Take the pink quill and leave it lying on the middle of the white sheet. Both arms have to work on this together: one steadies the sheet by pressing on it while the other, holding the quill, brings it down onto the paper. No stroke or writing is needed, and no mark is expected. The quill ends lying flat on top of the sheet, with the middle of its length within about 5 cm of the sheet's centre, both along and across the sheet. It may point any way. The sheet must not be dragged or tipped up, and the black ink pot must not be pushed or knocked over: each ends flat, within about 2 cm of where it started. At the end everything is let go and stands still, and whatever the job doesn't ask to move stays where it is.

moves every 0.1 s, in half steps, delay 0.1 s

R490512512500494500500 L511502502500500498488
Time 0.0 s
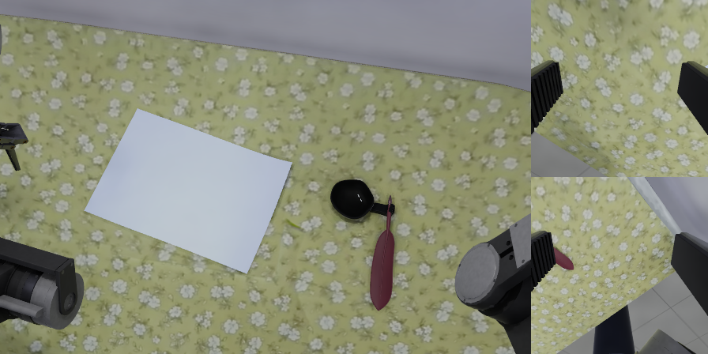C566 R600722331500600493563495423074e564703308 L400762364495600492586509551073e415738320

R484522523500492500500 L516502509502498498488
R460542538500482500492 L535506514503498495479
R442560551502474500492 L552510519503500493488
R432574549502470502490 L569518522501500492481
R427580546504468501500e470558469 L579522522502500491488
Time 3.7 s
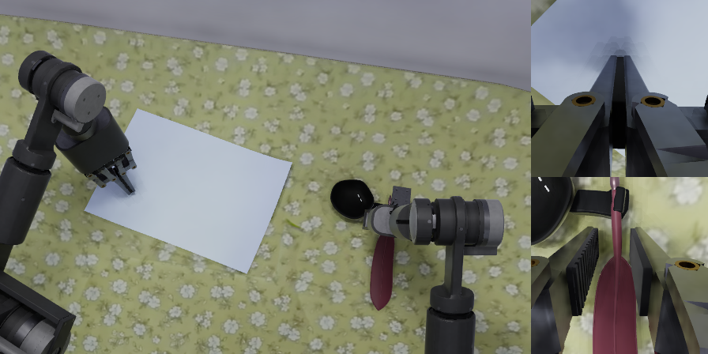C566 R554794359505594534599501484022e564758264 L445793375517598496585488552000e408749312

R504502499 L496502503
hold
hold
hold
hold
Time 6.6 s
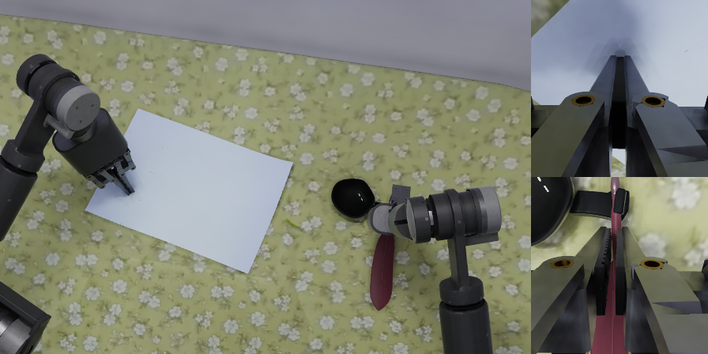C566 R553794359505594534599500485004e576757267 L445795375518598496585487552000e399749314

hold
hold
L500502500
hold
hold
hold
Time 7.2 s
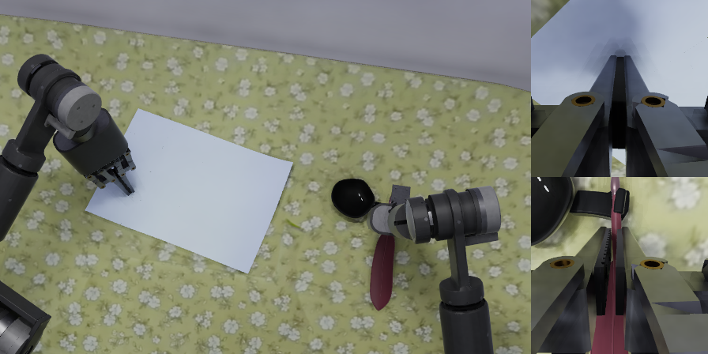C566 R553794359505594534599500485004e576757267 L445795375517598496585487552000e399749314

hold
hold
R494498501
R488494502
R490480502
R496468501
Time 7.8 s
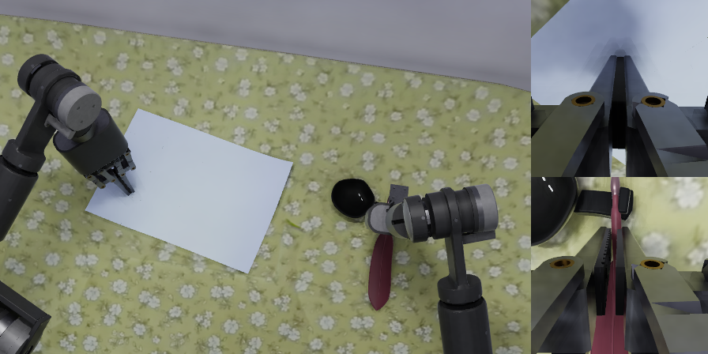C566 R552793359505594534599500484004e576756269 L445795375517598496585487552000e399749314

R479444510503498504500e505476536
R463426517503498506500e497464547
R427436534505496507500
R390456545506494511500
R372474544506492511500
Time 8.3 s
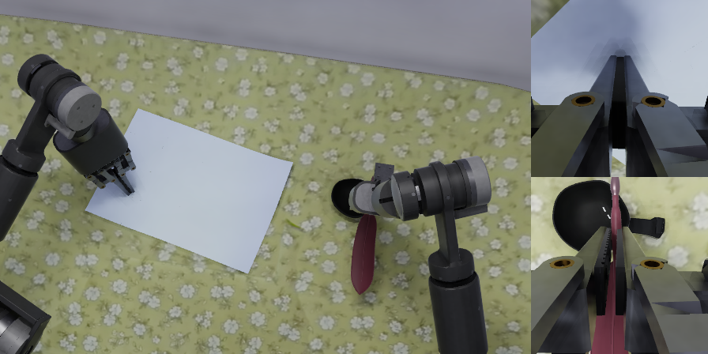C566 R541780363501594535599505486004e571749277 L445795375517598496585487552000e399749314

R368484545506492511500e448464526
R368494543505492513500e454464527
R374498544504492511500
R375502539504492511500
R377504539504492511500
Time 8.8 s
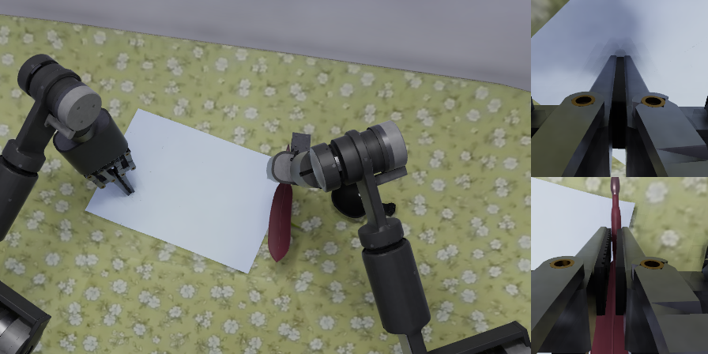C566 R508778376488591540598516493004e557740283 L445795375517598496585487552000e399749314

R389512535504494509500e471460522
R396516530504496509500e480460526
R420522529505494505500
R427528524503494506500
R448538514
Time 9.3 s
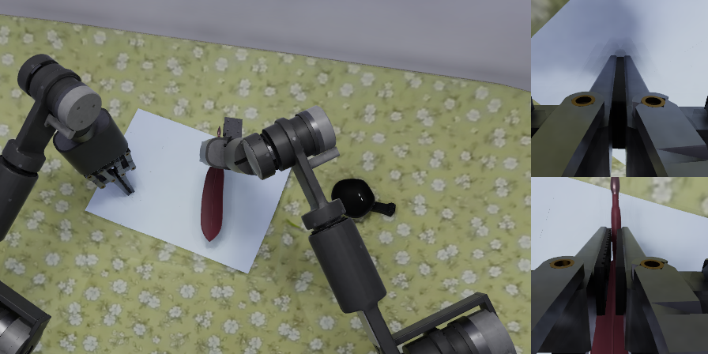C566 R481783385478588543597525498004e548731287 L445795375517598496585487552000e399749314

R469542510
R489534504
R500526502
R500518500
R500510498e520496510
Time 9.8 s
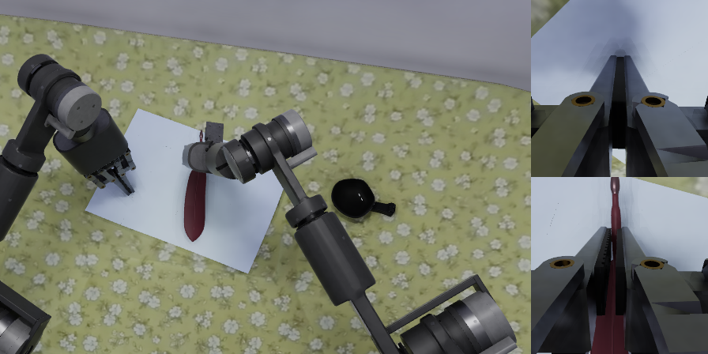C566 R475790387477587543597526499004e547728289 L445795375517598496585487552000e399749314

R500506498e520494510
R505500505
hold
hold
hold
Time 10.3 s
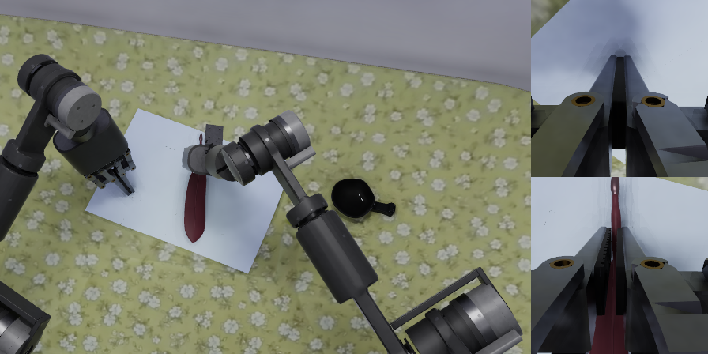C566 R475792387477587543597526499004e549727291 L445795375517598496585487552000e399749314

hold
R500500500500500502517
R500500500500500502517
R502498500500500500512
Re516492511
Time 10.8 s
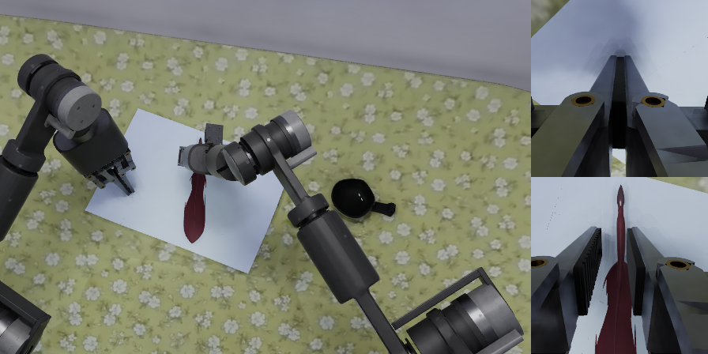C566 R475791387477587543596526499018e549727291 L445795375517598496585487552000e399749314

R500492498e521490512 L502498498e483498505
R508484501 L502496498e481496508
R503474495500500500512 L496496501
R502468491500500500512 L498494500
R502456489500500502520 L500488500
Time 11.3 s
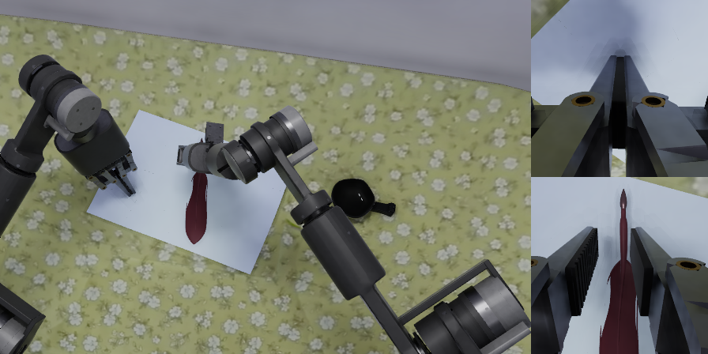C566 R475788386477587543597526500025e552725293 L445795375517598496585487552000e397748315

R506448487500500502514e528484517 L500482502
R506446487500500502518e528478521 L495464505
R510444490502500500512 L491452506
R506454491500500500510 L489448508e490480522
R502464491500500500505 L491450506e490480522
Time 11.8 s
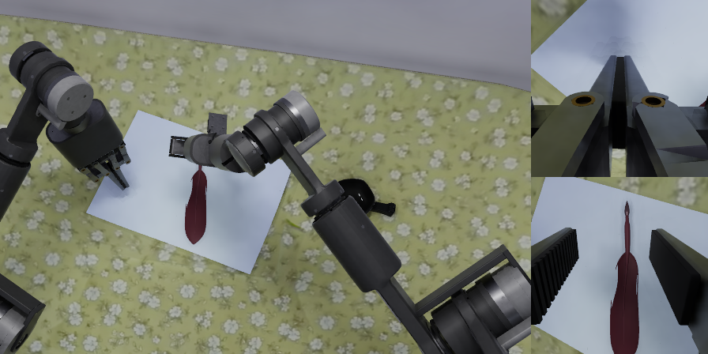C566 R477774383477587544596526499050e557723296 L444787375517598495585488552000e397746318

R501478494 L491466508
R497488494e517482513 L495480507
R497496494e516484511 L498490502
hold
R499502496
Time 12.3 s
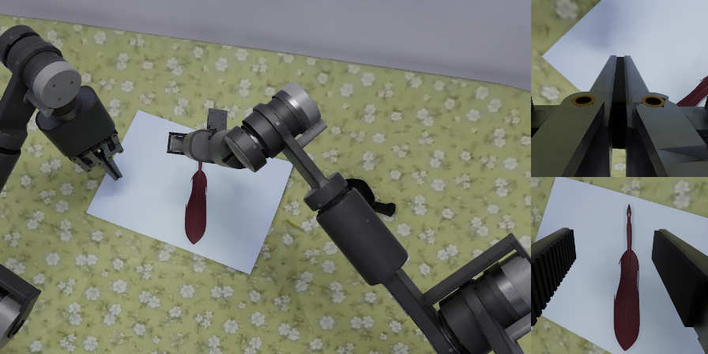C566 R477770382477587544597526499052e559720298 L442781376517598496585488552000e396743321

R499504496
hold
hold
hold
hold
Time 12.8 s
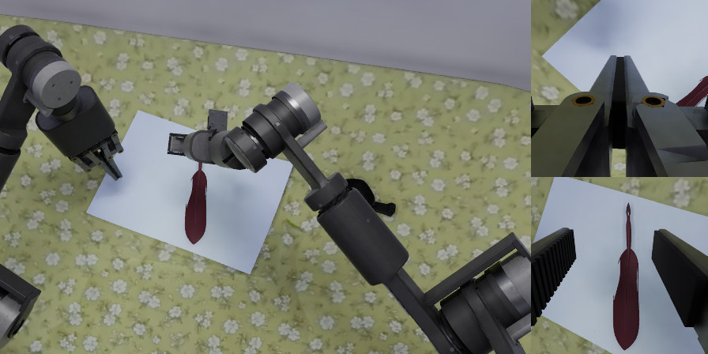C566 R477770382477587543597526499052e559720298 L442781376517598496585488552000e396743321

hold
hold
hold
hold
hold
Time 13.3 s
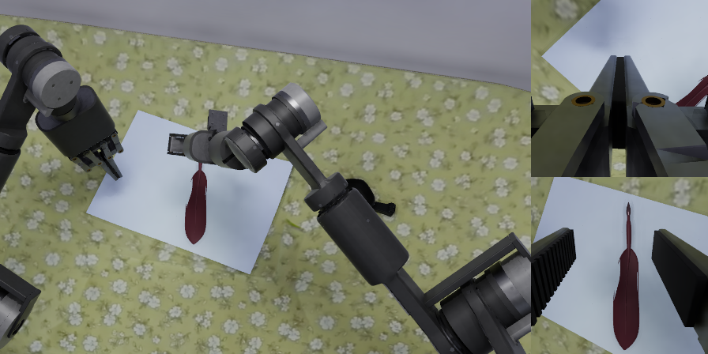C566 R477770381477587543597526499052e559720298 L442781376517598496585488552000e396743321

hold
hold
hold
hold
hold
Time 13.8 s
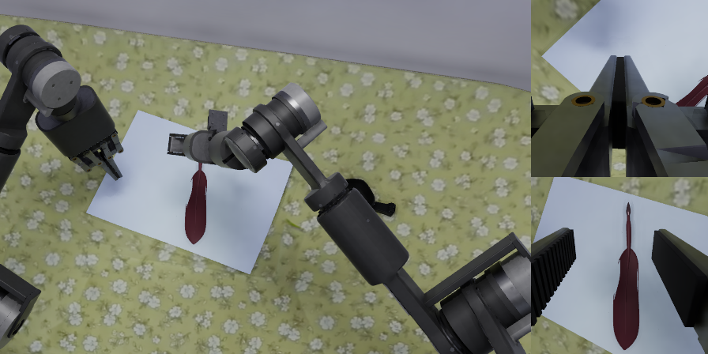C566 R477770381477587543597526499052e559720298 L442781376517598496585488552000e396743321

done
